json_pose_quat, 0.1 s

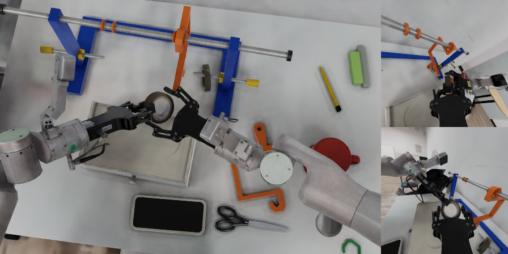R 406 108 163, 38 92 -7, 92 -37 16, 69. L 398 139 176, 56 -74 -38, -36 -63 68, 18. Camera 129 14 1100, 25 3 -97, 13 -99 0
{"right": {"position": [0.406, 0.108, 0.163], "rotation": [0.331, -0.574, -0.456, -0.595], "gripper": 0.069}, "left": {"position": [0.398, 0.139, 0.176], "rotation": [0.428, 0.830, -0.036, 0.355], "gripper": 0.018}}

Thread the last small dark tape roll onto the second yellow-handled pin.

{"right": {"position": [0.402, 0.099, 0.164], "rotation": [0.331, -0.573, -0.456, -0.595]}, "left": {"gripper": 0.000}}
